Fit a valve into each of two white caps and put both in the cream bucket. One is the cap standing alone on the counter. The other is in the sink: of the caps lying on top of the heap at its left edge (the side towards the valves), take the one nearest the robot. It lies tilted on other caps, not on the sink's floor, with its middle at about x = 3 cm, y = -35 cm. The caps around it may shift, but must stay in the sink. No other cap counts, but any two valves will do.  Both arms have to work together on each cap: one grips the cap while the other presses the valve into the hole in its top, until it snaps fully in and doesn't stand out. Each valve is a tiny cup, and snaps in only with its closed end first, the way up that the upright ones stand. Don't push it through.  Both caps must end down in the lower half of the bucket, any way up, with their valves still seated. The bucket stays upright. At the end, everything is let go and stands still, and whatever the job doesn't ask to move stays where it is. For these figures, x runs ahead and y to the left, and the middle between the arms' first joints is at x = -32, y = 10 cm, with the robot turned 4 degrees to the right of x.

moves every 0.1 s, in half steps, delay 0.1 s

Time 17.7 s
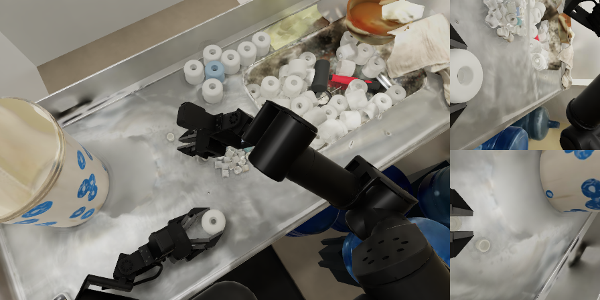C571 R476674311428569507508498600017e582650267 L496681267581534547550500414056e431658157

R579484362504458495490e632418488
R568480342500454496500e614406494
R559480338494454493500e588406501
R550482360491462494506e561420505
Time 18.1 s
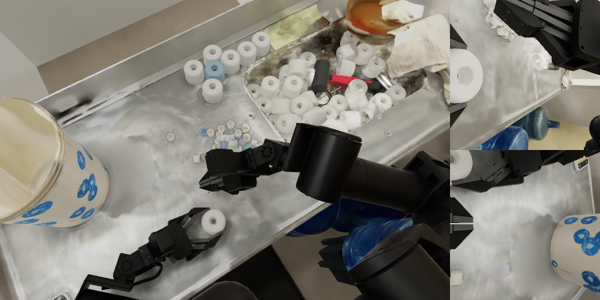C571 R490669282430570485477497597002e605635265 L496681267581534547550500414056e431658157

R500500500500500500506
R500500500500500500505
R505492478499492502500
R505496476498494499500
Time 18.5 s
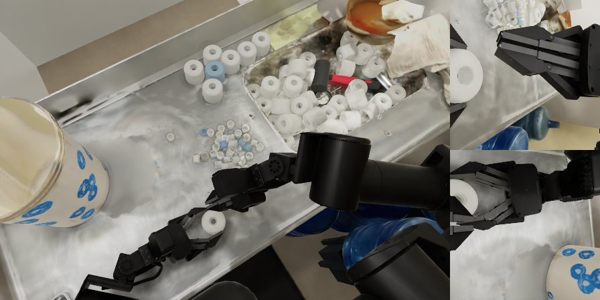C571 R493667275432570479469499595004e610628266 L496681267581534547550500414056e431658157

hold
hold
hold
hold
